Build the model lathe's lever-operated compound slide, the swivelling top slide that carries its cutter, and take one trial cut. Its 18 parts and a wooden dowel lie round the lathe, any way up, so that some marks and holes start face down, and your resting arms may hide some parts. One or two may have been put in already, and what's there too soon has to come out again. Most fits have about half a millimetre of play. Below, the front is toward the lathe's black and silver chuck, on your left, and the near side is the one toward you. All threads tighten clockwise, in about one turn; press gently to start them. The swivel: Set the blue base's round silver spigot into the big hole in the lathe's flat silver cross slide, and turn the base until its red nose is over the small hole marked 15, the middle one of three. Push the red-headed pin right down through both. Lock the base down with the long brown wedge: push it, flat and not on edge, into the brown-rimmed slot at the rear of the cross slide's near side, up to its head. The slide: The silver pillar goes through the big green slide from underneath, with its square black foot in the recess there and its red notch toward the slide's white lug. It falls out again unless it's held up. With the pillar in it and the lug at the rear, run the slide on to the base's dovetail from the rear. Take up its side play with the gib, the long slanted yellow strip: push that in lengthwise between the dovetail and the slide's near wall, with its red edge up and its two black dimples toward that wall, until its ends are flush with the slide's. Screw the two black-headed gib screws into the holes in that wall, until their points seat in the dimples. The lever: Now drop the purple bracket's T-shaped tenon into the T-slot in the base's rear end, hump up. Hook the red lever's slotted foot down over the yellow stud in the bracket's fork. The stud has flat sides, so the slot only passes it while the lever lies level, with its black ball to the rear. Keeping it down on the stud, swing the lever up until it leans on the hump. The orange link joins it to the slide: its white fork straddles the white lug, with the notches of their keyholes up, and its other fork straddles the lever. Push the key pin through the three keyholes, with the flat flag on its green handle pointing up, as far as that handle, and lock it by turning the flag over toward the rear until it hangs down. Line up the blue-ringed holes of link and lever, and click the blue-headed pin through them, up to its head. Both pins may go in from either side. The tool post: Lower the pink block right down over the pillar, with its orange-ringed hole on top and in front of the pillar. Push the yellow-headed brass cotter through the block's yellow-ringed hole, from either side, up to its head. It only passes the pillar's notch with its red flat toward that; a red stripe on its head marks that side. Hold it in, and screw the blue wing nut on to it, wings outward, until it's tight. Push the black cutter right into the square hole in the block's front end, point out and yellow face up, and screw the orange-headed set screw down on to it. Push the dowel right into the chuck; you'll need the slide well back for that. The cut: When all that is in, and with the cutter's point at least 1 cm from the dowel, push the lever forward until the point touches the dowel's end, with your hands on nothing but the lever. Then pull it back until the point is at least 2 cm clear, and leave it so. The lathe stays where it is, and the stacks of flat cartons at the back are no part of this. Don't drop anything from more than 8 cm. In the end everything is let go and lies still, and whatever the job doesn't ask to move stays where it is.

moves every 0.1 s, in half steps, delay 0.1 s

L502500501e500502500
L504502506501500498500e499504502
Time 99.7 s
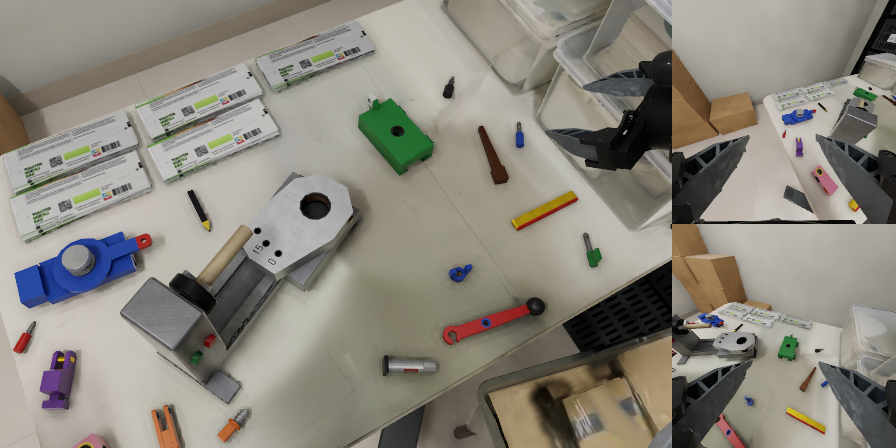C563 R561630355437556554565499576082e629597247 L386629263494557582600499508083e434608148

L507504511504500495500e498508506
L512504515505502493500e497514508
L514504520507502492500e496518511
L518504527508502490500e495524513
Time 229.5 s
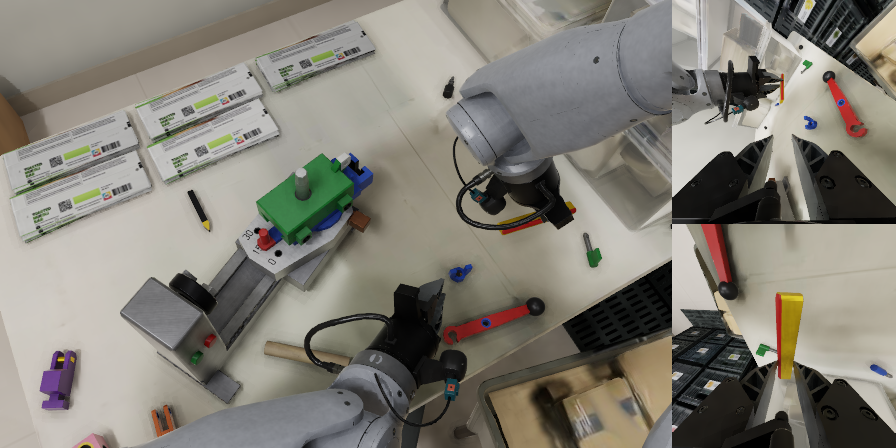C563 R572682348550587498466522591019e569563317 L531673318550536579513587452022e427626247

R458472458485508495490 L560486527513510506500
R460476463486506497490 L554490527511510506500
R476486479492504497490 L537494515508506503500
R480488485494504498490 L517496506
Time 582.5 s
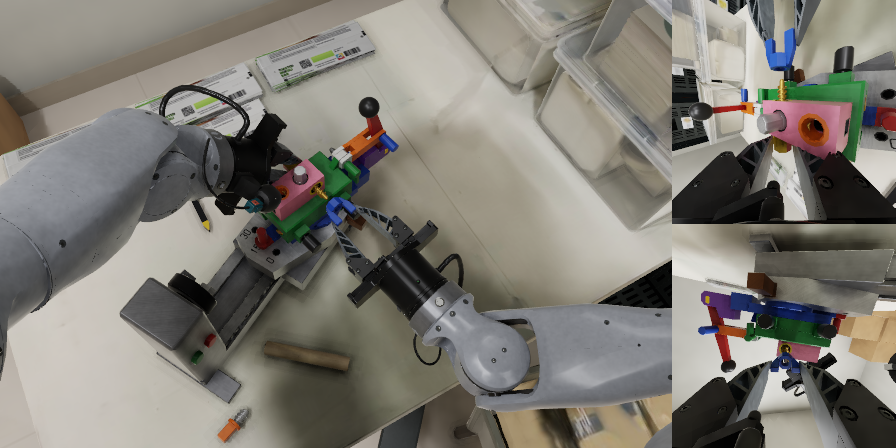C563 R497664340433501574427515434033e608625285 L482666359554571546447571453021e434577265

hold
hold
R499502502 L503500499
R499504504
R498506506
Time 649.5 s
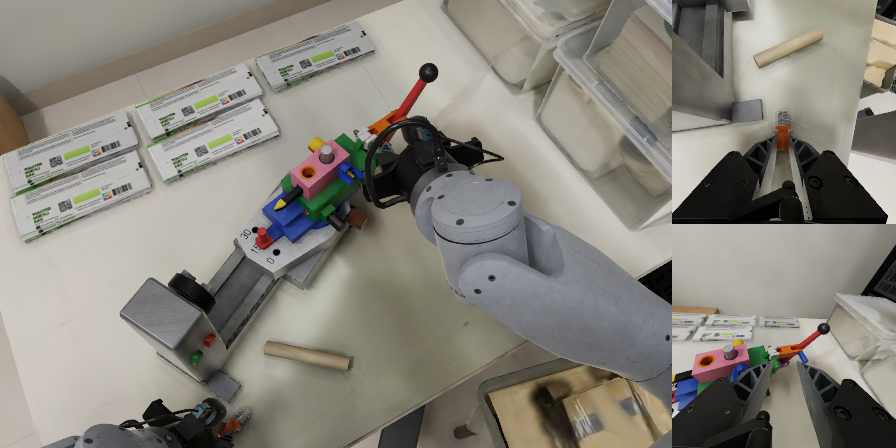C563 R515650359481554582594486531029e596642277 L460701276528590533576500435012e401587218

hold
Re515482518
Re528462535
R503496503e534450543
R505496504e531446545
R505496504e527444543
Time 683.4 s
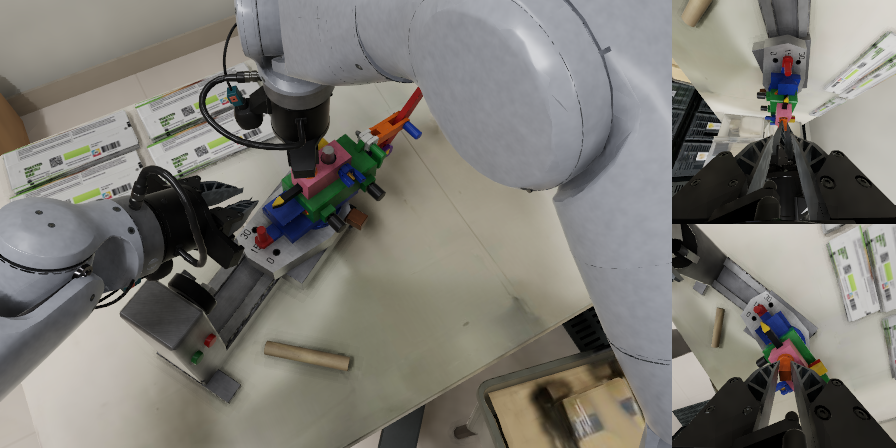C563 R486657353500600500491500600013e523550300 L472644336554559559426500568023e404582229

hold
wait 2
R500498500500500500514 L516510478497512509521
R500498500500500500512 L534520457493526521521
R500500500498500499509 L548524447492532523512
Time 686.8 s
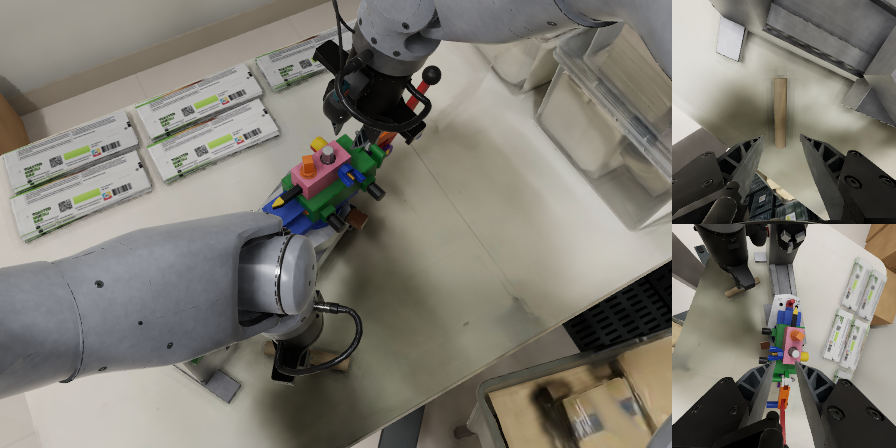C563 R498642353473596502428479566024e543534296 L490689302516599497518500598043e432576264

L506502496
L506502496
L506502496
L506502496
L506502496
L503502497
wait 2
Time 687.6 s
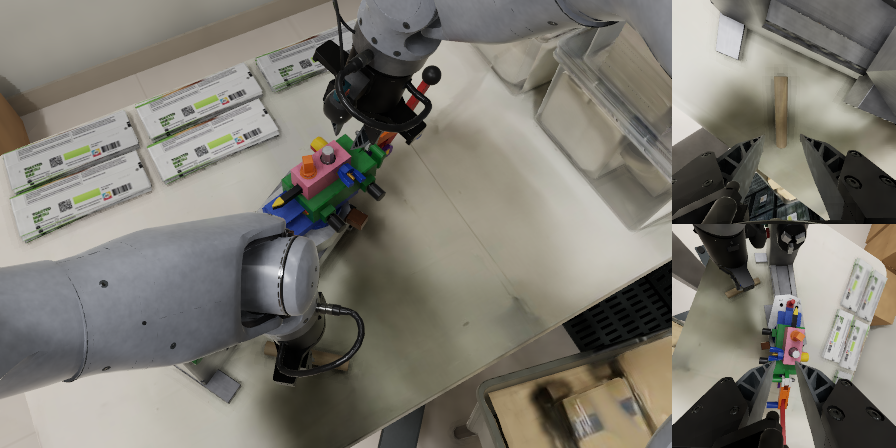C563 R498642352473596502428479566024e543534296 L490690301516599496519500598043e433576264

hold
L496518499
L492534497
L495528496
L501522498
L502524501
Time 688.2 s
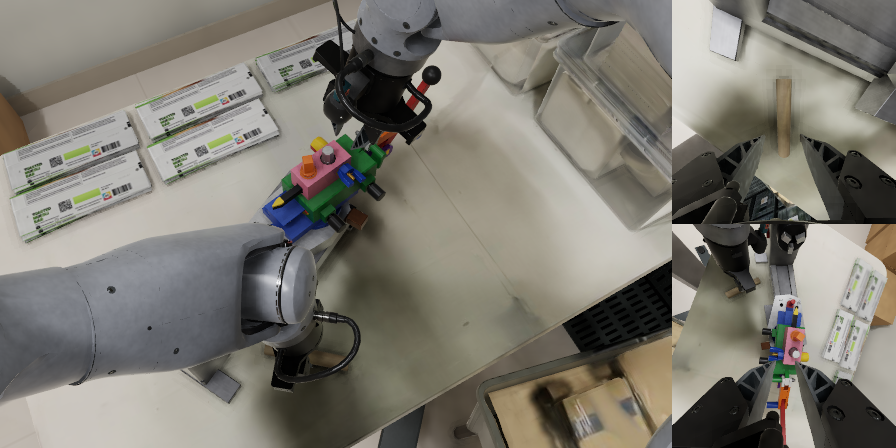C563 R498642352473596502428479566024e543534296 L489694301516599496520501598043e433579265

L503526499
L503520499
L502516501
L502514501
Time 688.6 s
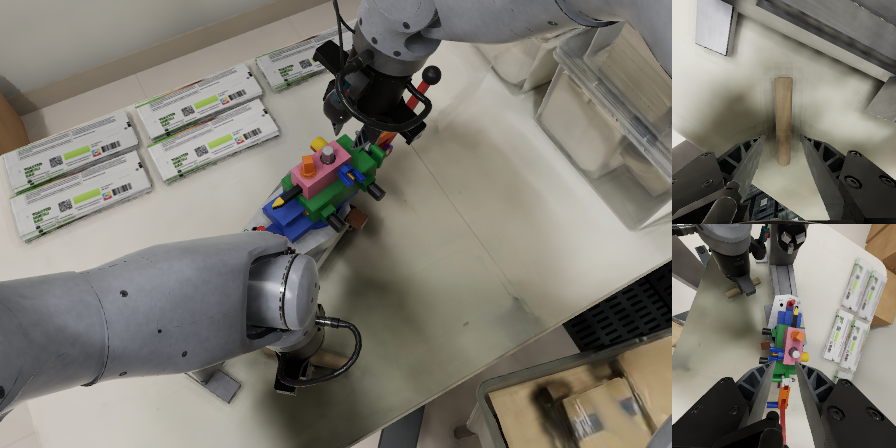C563 R498642352473596502427479566024e543534296 L490699301516599496520501598043e434581266

L502508501
L500508500
L499510502
L502510501
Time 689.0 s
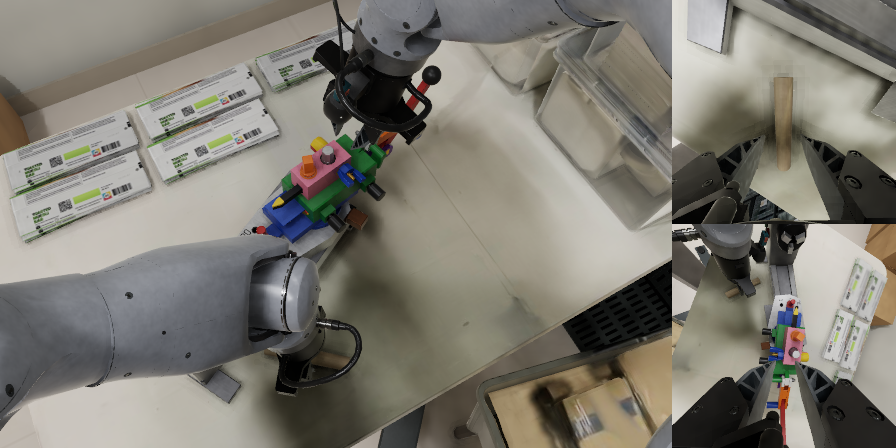C563 R498642352473596502428479566024e543534296 L490700300516599496520501598043e434583266

L502510501
L500506500502500501460
L499502502502500501460
L500500500500500500470
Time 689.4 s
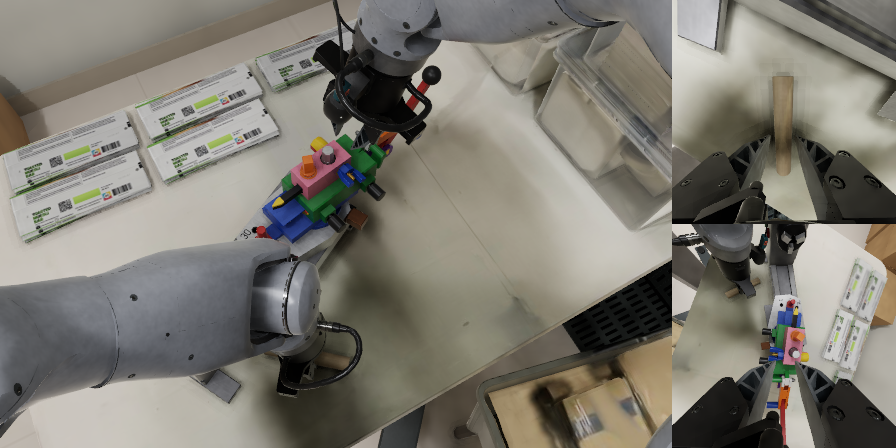C563 R498642352473596502428479566024e543534296 L490702300516599497520500598025e435584266

L499500502500500500482
L499500502500500500482
L499500502500500500482
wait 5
L500478500
L500456500500498500490
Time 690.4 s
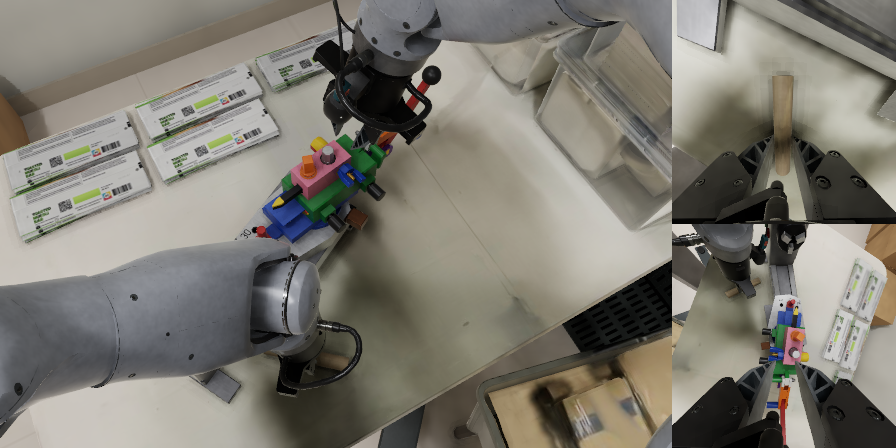C563 R498642352473596502428479566024e543534296 L490701300516599496520500598019e435583266

L499434510504482501490
L494426517506466502490
L497450514504476499490
L497450514504476499490
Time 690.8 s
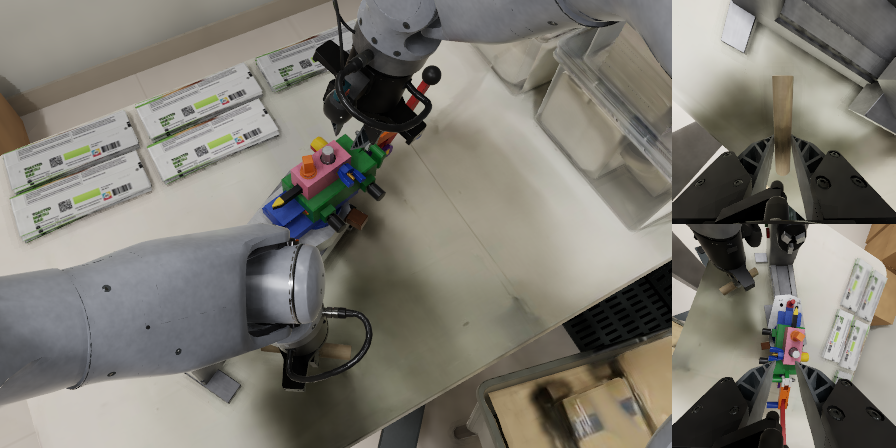C563 R498642352473596502428479566024e543534296 L491690301515599500508499600019e432577264

L495436515506466500490
L497448516506476500490
R509510475500496511500 L492456516504480499490
R520522450503492522500 L488450521504472499490
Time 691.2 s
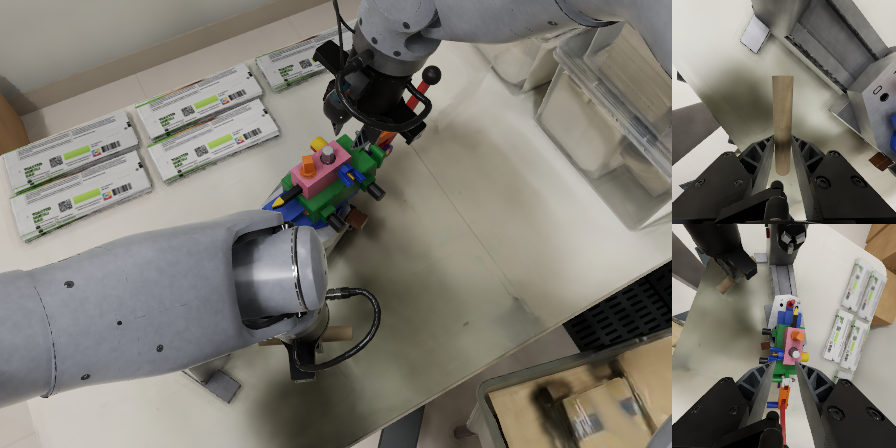C563 R498643351472596502427477565024e544534295 L491681303513599505491496600019e429573261

R527522448501492522500 L489450526506474500490
R523524447499492521500 L486454527504476499490e501466490
R520530443500492523500 L481454529504472501490e506456489
R523532440498494523500 L476456534507474505490
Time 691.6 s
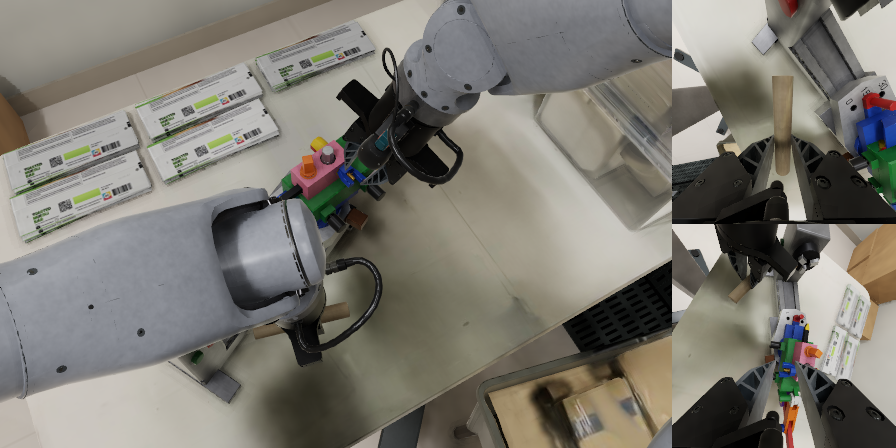C563 R501648341456590501428464559024e552532295 L489672308512599510472494596019e427570258

R511540449500494523500 L481462531506476502490
R499550453502492526500 L477460536504472499490e507468492
R499556455498492523500 L472460539504472501490e513458492
R492560463498492523500 L469464540507476505490
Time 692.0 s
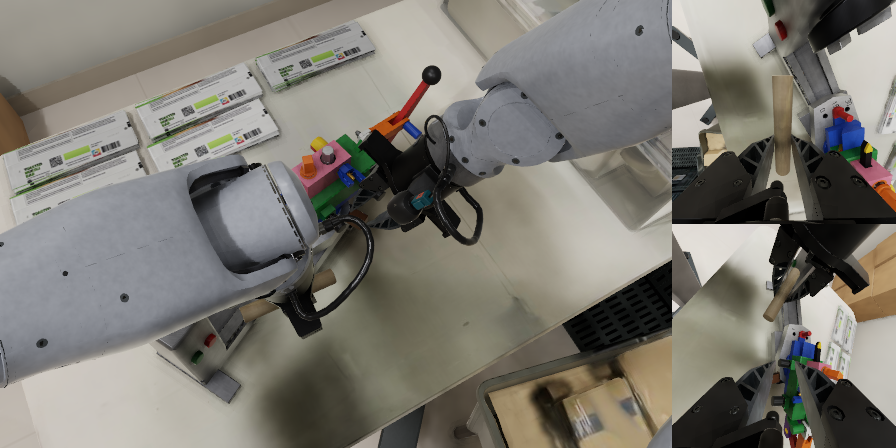C563 R502655331441581499431450553024e559536300 L485664314509599514454492588019e428565257

R483566471500492523500 L472470537505474504490
R481564470498492523500 L473470535504474501490e518468498
R491538482498496512500 L463472544506470500490e524462498
R499516496 L449476554507466505490
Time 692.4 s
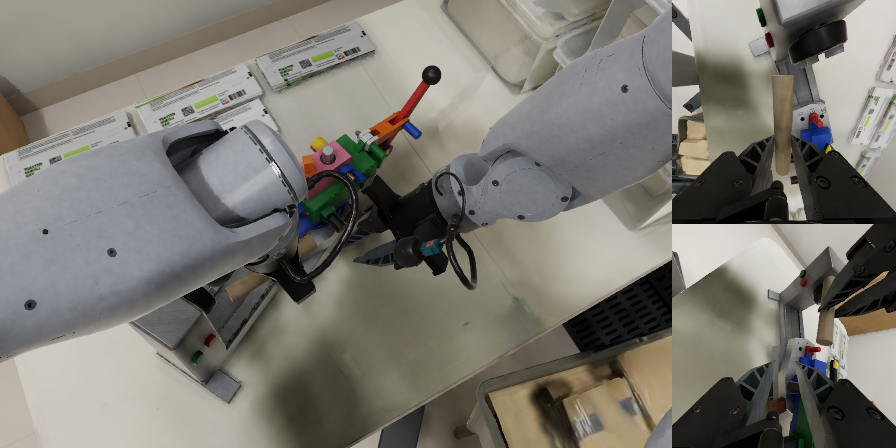C563 R499666325429571495437440549024e564547309 L479659321505598518438489578019e430560256

R497502503 L467486535503478503490
L469504527503480503490e525482507
L463516527504474501490e530482511
L456510529504476506490
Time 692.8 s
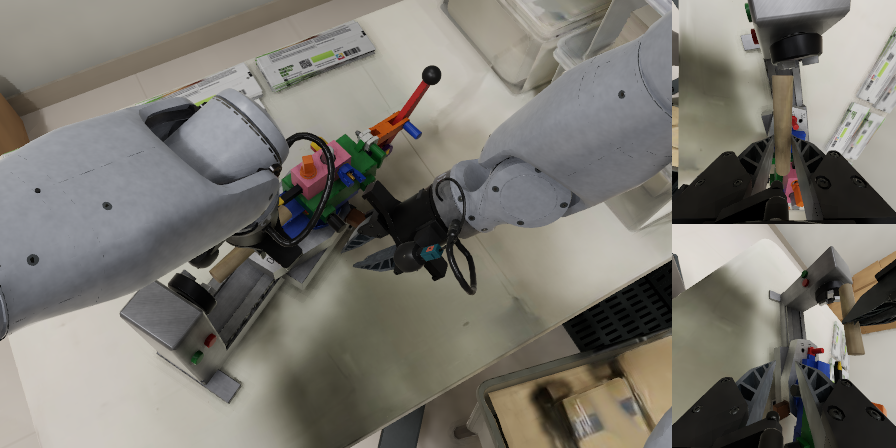C563 R499667325429570495437440549024e564549310 L472658329500598521425486564019e434557257

L474518519503486503490
L490526509502492501490
L494530500498494499490e527494514
L495522502500494500490e532486511
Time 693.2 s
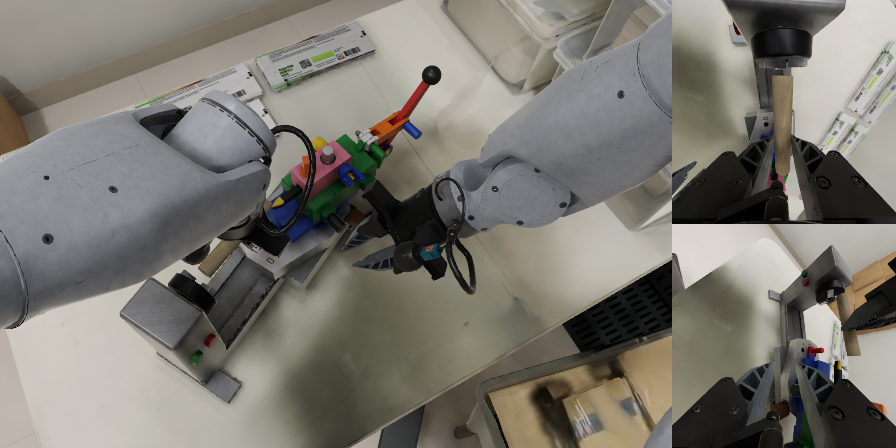C563 R499668325429570495437440549024e564549310 L468662332497597523419484556019e436557259

L490512505
L492510504
L495510502500496500490
L497510501e517494506
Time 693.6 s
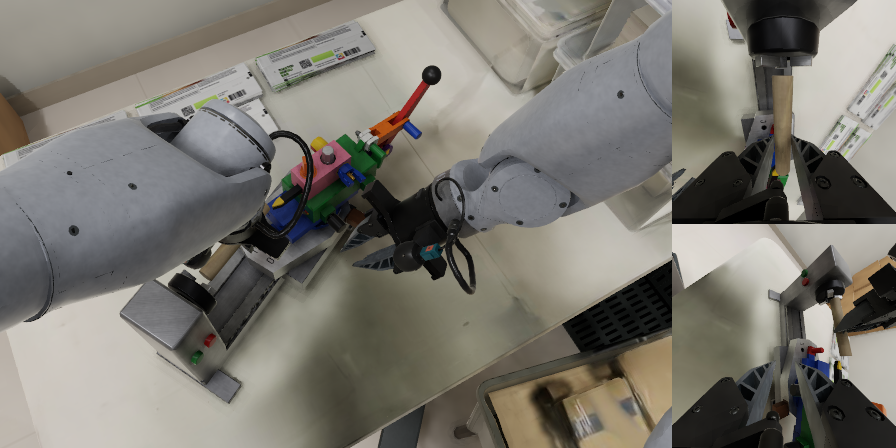C563 R499668325429570495437440549024e564549310 L467665333495597523418483554019e440556261

L497510501e521492507
L495506502499498502490
L495506502
L497504501
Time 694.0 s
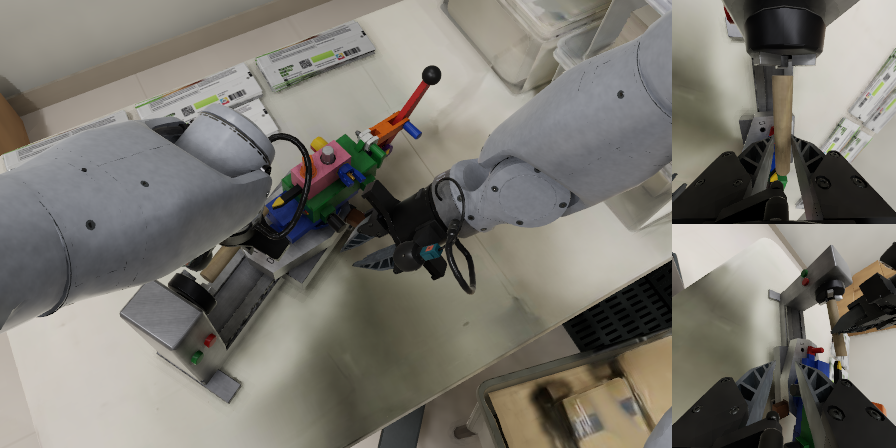C563 R499668325429570495437440549024e564549310 L466667333495597523417483553019e442556262

L498504499
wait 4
L497500497
L496498494500502500490
L494498492
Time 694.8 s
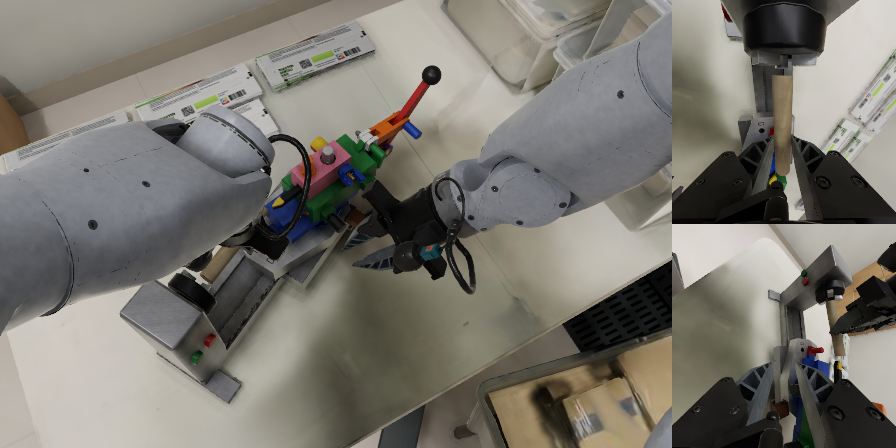C563 R499668325429570495437440549024e564549310 L466668333495597523417483553019e442556262

L493498495
L491498497
L491496497
L489496494e503486492
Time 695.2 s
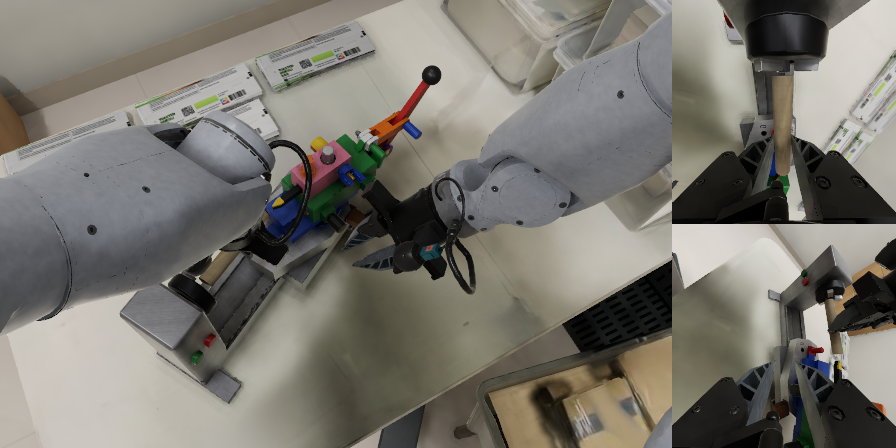C563 R499668325429570495437440549024e564549310 L466668332495597523418483554019e442556262

L489496494e503486492
L490496492
L494500487
L493500489
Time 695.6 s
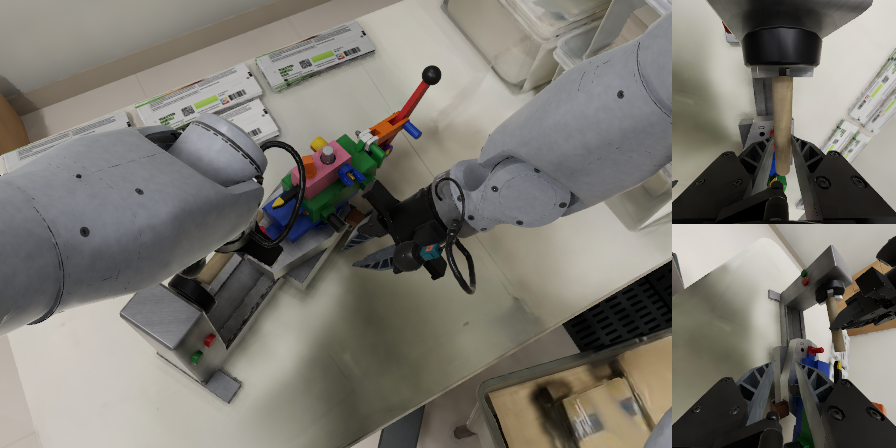C563 R499668325429570495437440549024e564549310 L465667332495597524417483554019e443554261

L494502492
L494502492
L494502492
L494502492
L494502492
L494502492
L494500494
L494500494
L494502494
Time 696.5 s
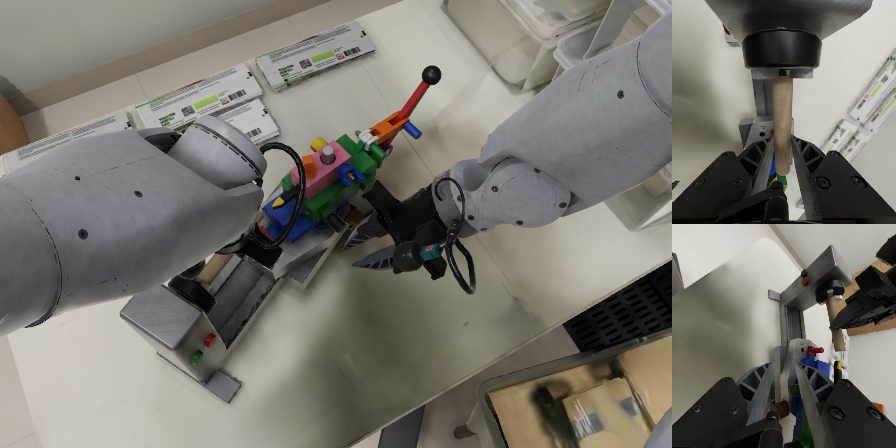C563 R499668325429570495437440549024e564549310 L465667331495597524417482554019e442554261

L496502494
L496502494
L496502494
L496502494
L496502494
L496502494
L496502494
L496502494
L494502494
L494502492497496501490
L493502491
L493504489
L493504489
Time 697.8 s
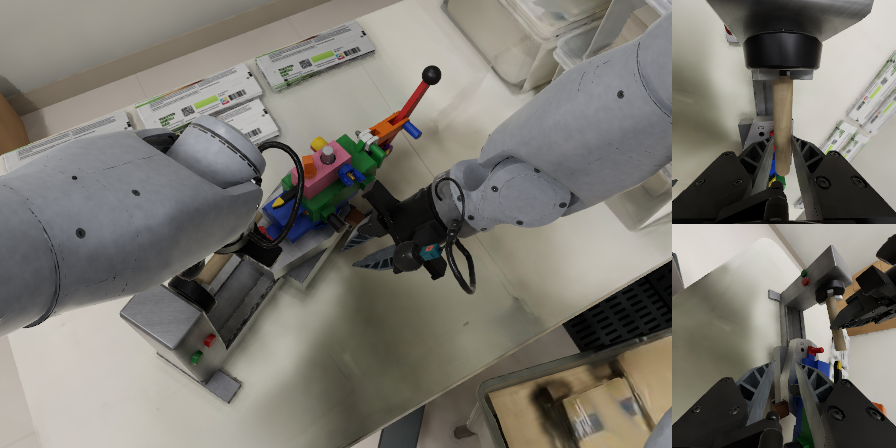C563 R499668325429570495437440549024e564549310 L464667331495597524417483552019e442554261

L493504489
L493504489
L493504489
L493504489
L493504489
L493504489
L493504489
L493504489
L493504489
L493504489
L493504489
L493504489
L498504493
L499504497
L502504501
L502504501
L501504498
